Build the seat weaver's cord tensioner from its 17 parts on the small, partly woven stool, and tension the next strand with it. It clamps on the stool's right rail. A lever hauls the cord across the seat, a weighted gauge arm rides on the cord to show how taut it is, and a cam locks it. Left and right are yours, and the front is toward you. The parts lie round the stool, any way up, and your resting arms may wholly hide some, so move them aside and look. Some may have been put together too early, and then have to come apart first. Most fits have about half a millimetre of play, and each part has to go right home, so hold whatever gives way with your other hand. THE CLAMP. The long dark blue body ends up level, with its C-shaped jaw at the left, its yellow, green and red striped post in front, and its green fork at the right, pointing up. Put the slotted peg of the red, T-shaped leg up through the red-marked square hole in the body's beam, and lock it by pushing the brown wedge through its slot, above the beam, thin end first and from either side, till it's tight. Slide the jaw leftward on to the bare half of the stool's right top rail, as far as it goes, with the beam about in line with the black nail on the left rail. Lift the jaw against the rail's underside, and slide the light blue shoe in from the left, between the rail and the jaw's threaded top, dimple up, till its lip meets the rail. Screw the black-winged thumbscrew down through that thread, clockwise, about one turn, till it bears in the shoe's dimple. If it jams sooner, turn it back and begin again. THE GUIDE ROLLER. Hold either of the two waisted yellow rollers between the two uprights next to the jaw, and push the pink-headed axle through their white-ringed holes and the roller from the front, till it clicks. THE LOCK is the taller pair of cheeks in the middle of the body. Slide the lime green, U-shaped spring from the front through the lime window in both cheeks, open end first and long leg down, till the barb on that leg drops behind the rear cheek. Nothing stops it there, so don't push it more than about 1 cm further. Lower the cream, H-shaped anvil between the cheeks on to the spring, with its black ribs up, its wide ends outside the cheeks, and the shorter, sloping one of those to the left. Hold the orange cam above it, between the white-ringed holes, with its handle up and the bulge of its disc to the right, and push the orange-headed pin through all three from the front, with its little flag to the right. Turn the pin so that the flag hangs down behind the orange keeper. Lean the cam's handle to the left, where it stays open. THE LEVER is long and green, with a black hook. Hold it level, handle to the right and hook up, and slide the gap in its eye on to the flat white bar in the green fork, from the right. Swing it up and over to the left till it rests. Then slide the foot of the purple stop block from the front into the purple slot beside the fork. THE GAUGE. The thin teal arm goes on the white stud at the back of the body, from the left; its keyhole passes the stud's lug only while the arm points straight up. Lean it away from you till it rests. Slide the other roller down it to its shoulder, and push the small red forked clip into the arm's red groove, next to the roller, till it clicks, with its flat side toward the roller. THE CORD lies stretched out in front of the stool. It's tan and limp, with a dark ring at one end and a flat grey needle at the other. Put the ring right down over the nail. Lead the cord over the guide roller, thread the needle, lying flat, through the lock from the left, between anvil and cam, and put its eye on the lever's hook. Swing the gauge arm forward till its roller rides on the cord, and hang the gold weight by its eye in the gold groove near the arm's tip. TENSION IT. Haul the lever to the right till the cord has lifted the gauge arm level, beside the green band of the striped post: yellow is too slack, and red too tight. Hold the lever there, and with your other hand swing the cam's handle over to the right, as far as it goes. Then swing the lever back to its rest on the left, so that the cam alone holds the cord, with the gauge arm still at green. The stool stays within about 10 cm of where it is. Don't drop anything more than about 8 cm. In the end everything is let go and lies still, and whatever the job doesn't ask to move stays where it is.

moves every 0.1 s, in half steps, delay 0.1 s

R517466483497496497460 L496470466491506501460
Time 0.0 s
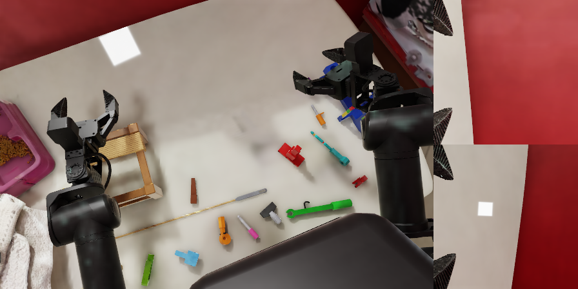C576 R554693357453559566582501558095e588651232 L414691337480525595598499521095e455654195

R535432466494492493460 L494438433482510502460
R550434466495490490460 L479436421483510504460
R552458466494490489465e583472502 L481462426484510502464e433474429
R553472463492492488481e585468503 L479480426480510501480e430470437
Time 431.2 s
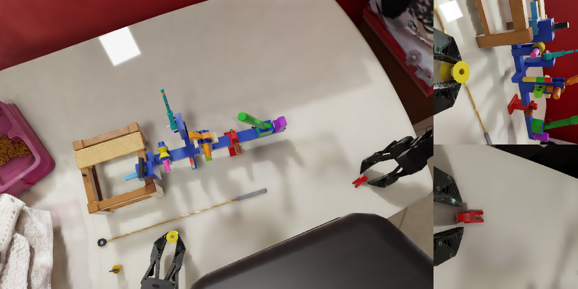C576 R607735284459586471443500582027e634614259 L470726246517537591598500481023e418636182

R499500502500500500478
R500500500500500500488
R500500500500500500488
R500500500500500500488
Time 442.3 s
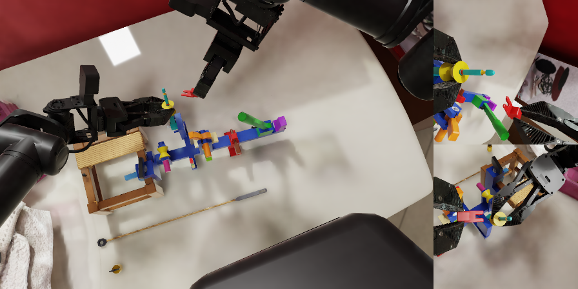C576 R487673322461589476528536589013e574597305 L471692323585544530549459423023e411613233

R484528496
R475530497
R475532493e478496500
R481526495e482492502
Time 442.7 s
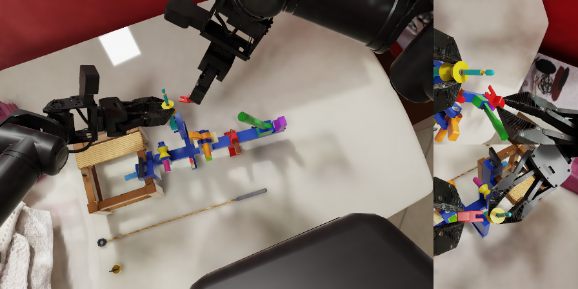C576 R483679321460588476528537588013e571598305 L470692323585544531549459423023e411613233

R489518502
R487514499
R488512498
R489514496
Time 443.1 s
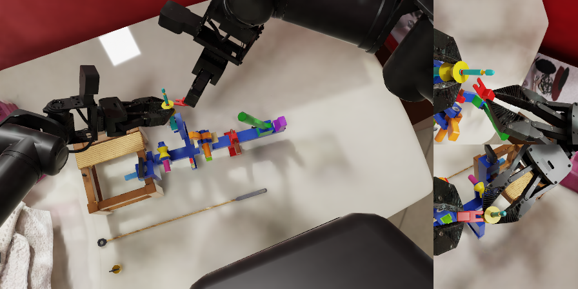C576 R481681322461589476529536589013e568597305 L470692323585544531549459423023e411613233

R493512497
R491510496e493492502
R489506500e490488503
R495502502
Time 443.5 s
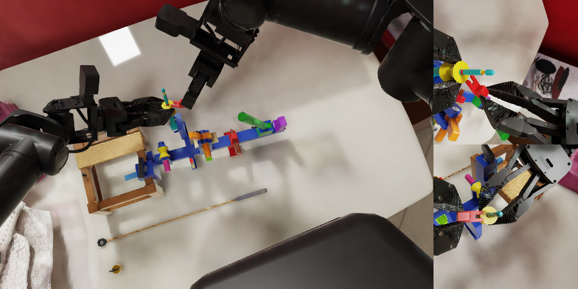C576 R479684322461589476529537589013e566597305 L470692323585544531549459423023e411613233

R496498500
hold
hold
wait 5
R497502497502502501490
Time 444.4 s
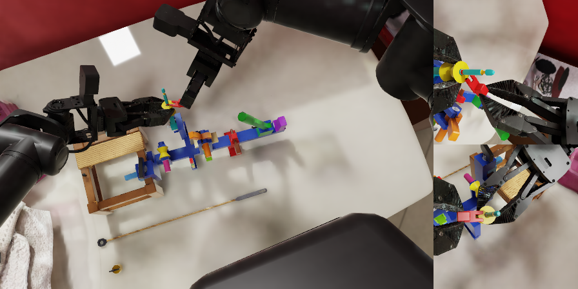C576 R479683322461589476528536589013e565597305 L470692323585544531549459423023e411613233

R493504495
R489506496
R487506499
R487506501
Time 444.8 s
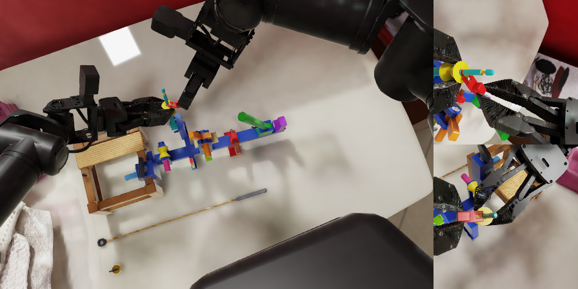C576 R476684321461589477529536589013e564597305 L470692323585544531549459423023e411613233

R488506504
R486504503
R486504503
R490504503
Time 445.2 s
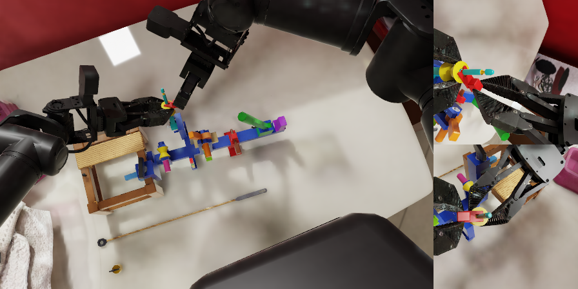C576 R474685322461589477529536589013e561597305 L470692323584544531549459423023e410613233

R496502500
hold
hold
R499502502500500500515 L500500500500500500516
R499502502500500500515 L500500500500500500516
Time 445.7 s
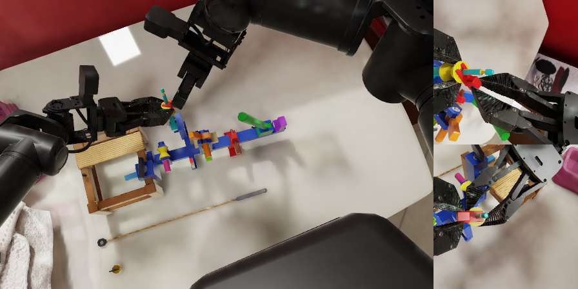C576 R474685322461589477529536589014e560597304 L470692323584544531549459423023e411613233

R500500500500500500513 L500500500500500500514
R500500500500500500506 L500494506501500498507
L500492506
L498494506
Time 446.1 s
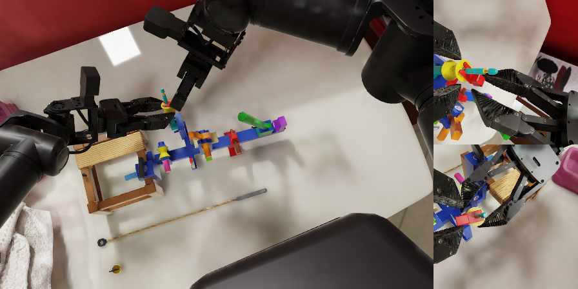C576 R473685322461589477529536589027e560597304 L471693322585544530549458423037e411614233

L498496506
L497496503
R509482505 L482488497
R516468508 L471482491
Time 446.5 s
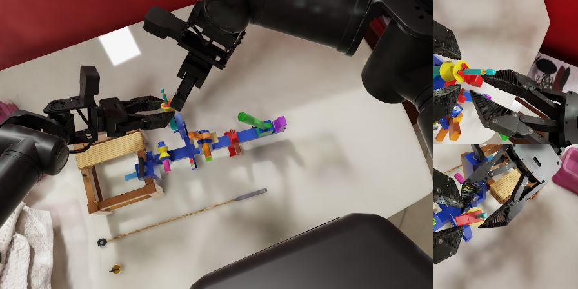C576 R474685322461589477529536589027e561597305 L470692322585544530549458423037e410613233

R513470511 L474486494
R513458511 L472474489
R518440509 L463460484
R508452512 L469470492
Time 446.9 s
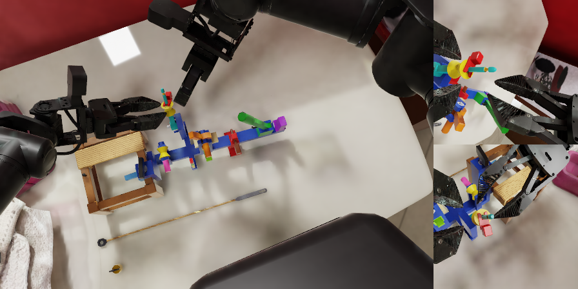C576 R477676323461589476529537588027e563593306 L463687320585544530549458423037e407610230

R503482510e503480503 L490488498
Re499488502
R503500503
hold
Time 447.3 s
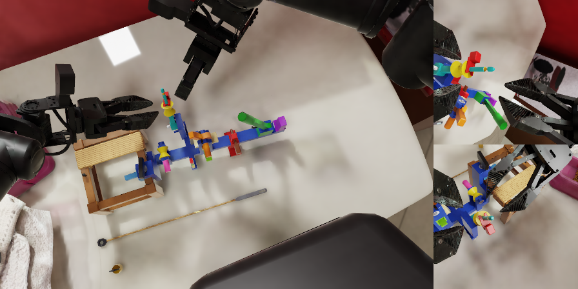C576 R478674325461589477529536589027e565590307 L462685320585544530549459423037e405609228

hold
hold
hold
R524462499504492500521 L489474489494494510482
R545426500509484499521 L476446478486486518482
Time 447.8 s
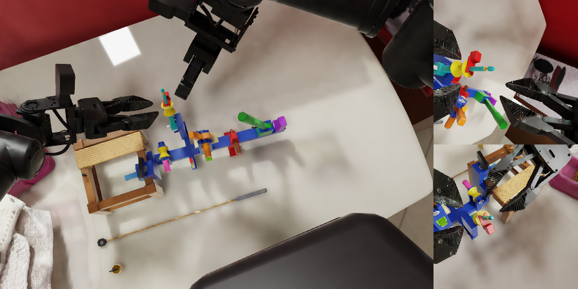C576 R479673324461589476528536589029e566589307 L462685319584545530550458424036e404607227

R561434504515482499516 L481444478486488518486
R569462503517480500506 L493466478487490516494
R577480495513480499500e576460497 L498480478487490516500
R577494495513480499500e576462493 L494486476487490516500
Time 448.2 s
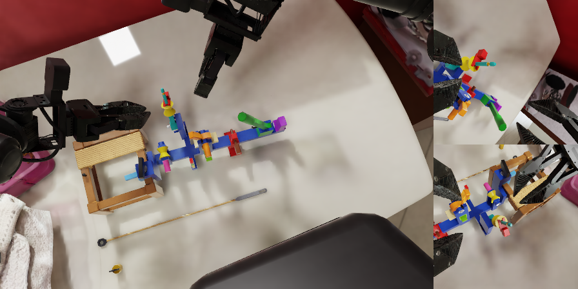C576 R490662323464591479515528595047e578582308 L458678314574559532563458435020e397597220

R579504496516480498500 L496488477489490517500
R578510493513480499500 L497488480489490517500
R573518489511482498500 L497488480488490515500
R572528491511484498500 L499490480488490515500
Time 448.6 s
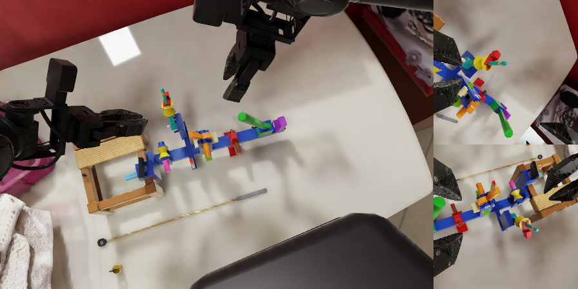C576 R505663322468593483501518598047e592578305 L457677309563571531573460444020e395592218

R569534488511482500500 L497492480487488516500
R566542489511484500500 L498492478487490516500
R563550488509486499500 L497492480489490517500
R559554486507486498500 L497494480489490517500
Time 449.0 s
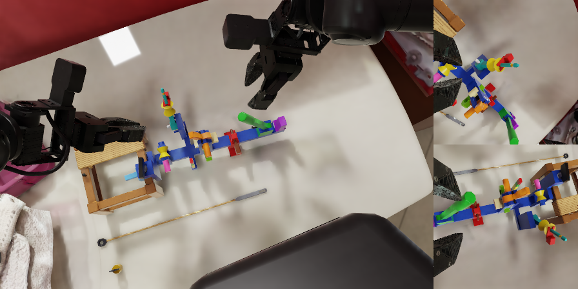C576 R519671321469594488488508599047e605579301 L455676303550582528583465457020e395589218

R553562486505486498500 L500494478487490516500
R544566485505488498500 L500496478487490516500
R543568484505490498500 L501496481488490515500
R535572486505492498500 L500496478487490516500
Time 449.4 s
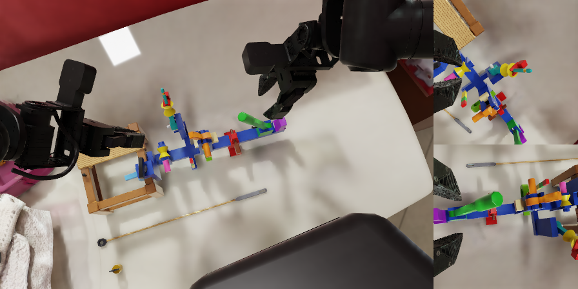C576 R526682319471595490480504598047e611582298 L455675299539589524589470466020e395587220

R530574488503492499500 L498500478487490516500
R527576487503492499500 L498500478487490516500
R521578489 L498502478487490516500
R512580485501496498500 L498504478487490516500
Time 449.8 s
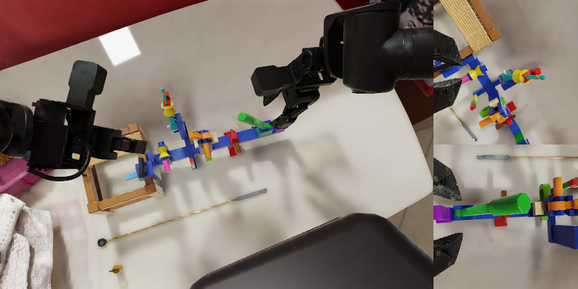C576 R532698318472596493474500597047e612587296 L454675293524595517595480477020e397585224

R506574490 L497504480487490516500
R504550489 L499504487492494510500
R503522493 L498508482489490513500
R500506496 L494514472483484521500
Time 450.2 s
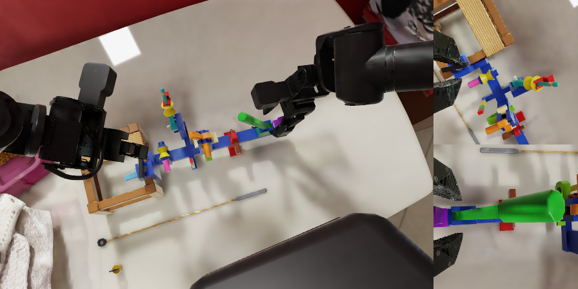C576 R533707317472596493473500596047e610591297 L454675290515598511598486484020e398584227

L498522478485490518500
L501526487492496510500e511496521
L498524493495496507500
L498520493496498505500
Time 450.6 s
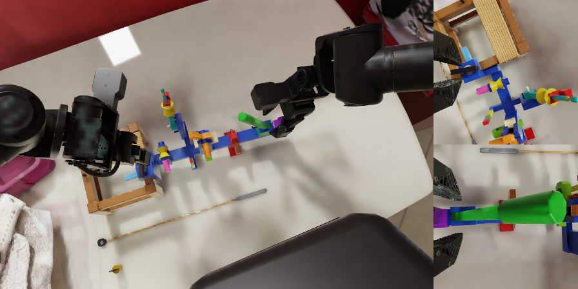C576 R533707317472596493473500596047e610592297 L453679286505600503600495492020e400584231

L500518496496498505500
L498518495496496505500
L501518492496496505500
L500518494
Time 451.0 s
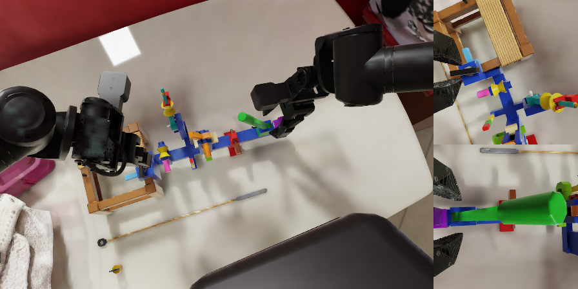C576 R533708317472596493473500596047e610592297 L453682285502600501600498494020e401585233

L502514494
L500508496
L501504498
L501504498
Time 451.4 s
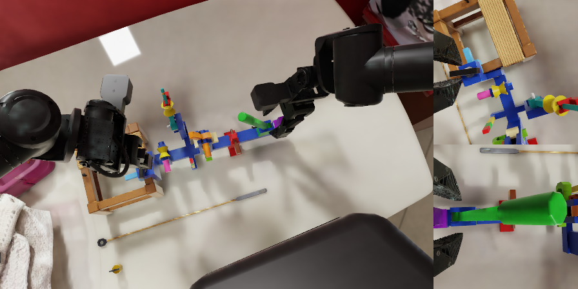C576 R533708317472596493473500596047e610592297 L453684284501600501600499495020e402586234

L501504498
L501504498
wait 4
R496512499
R493520497502498501500
R495524496
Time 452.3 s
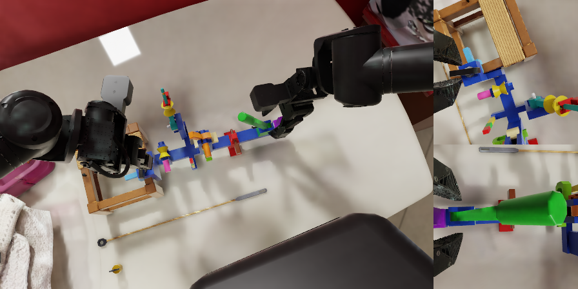C576 R532709317472596493472499596047e610592297 L453684284501600500600499495020e402586234

R497520497
R498512499
R498510499
R497512501
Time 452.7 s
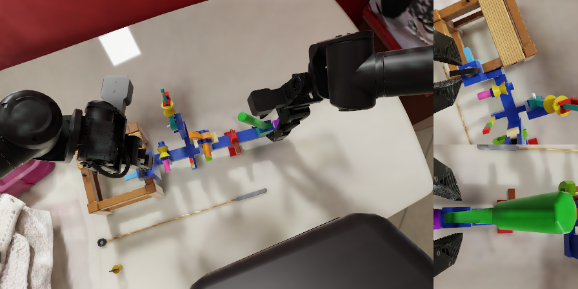C576 R531712316472596493472499596047e608594297 L453684284501600500600499495020e402586234

R498514499
R496514499
R498510499
R500504500
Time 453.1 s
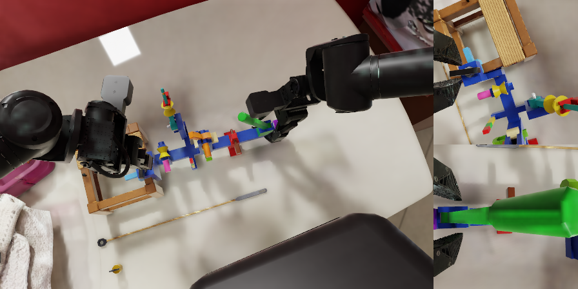C576 R530714316472596493472499596047e607596297 L453684284501600500600499495020e402586234

hold
R501500503500500500460
R501500503500500500460
R501500503500500500462
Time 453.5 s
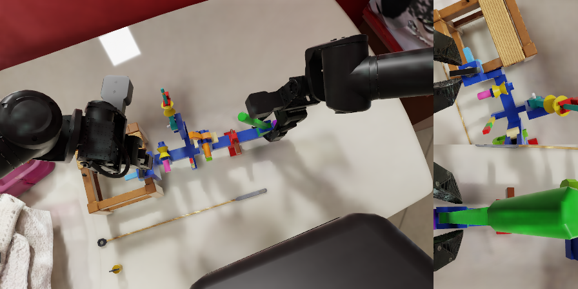C576 R530715316472596493472499596029e607596297 L453684284501600500600499495020e402586234

R502500501500500500471
R502500501500500500471
R502500501500500500471
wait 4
R499500504
R497500507500498500490
R496500511500496500490
